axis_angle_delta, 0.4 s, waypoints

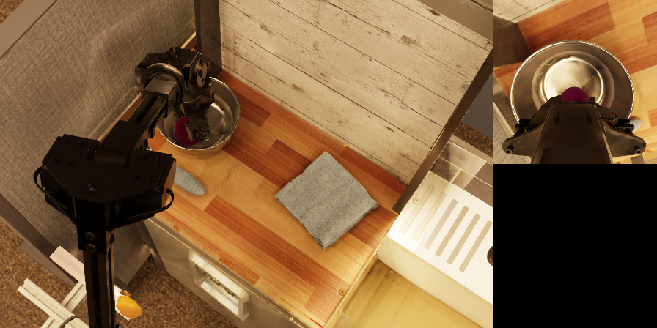R 326 148 32, 1 1 -100, -37 -93 -2, 29. Camera 32 -159 856, 32 23 -92, 58 -81 0

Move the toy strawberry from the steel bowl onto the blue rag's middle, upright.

position: 0.1 -0.1 4.1; rotation: 0.29 -0.63 0.72 0.5; gripper: 2.2
